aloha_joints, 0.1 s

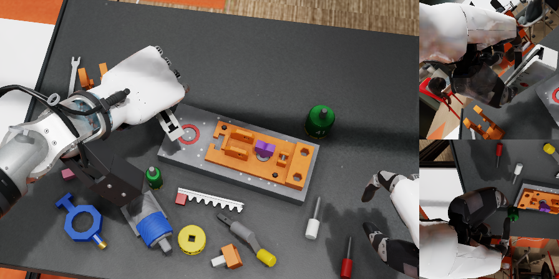R joints 30 -86 -13 -24 2 -5 -2, 282 -186 190, 25 42 -87, 92 18 35, 23, tips 11 85 182, 0 124 182, -11 82 116, -28 85 117, -46 87 119. L joints -59 45 -57 26 46 -11 -10, 428 89 98, 33 4 -94, -64 74 -19, 21, tips 6 -83 183, -4 -122 179, -16 -84 118, -33 -83 117, -51 -87 118. Camera 93 -33 765, 40 6 -91, 14 -99 0
[-1.036, 0.787, -0.997, 0.457, 0.800, -0.189, -0.170, 0.21, 0.006, -0.083, 0.183, -0.004, -0.122, 0.179, -0.016, -0.084, 0.118, -0.033, -0.083, 0.117, -0.051, -0.087, 0.118, 0.528, -1.501, -0.234, -0.418, 0.033, -0.091, -0.042, 0.24, 0.011, 0.085, 0.182, 0.000, 0.124, 0.182, -0.011, 0.082, 0.116, -0.028, 0.085, 0.117, -0.046, 0.087, 0.119]

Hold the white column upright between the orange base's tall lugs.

[-1.056, 0.758, -0.955, 0.455, 0.708, -0.170, -0.258, 0.00, 0.006, -0.082, 0.183, -0.004, -0.122, 0.179, -0.016, -0.084, 0.118, -0.033, -0.083, 0.117, -0.051, -0.087, 0.118, 0.619, -1.424, -0.416, -0.372, 0.002, -0.252, -0.031, 0.33, 0.011, 0.086, 0.182, 0.000, 0.123, 0.182, -0.011, 0.082, 0.116, -0.028, 0.085, 0.117, -0.046, 0.087, 0.119]
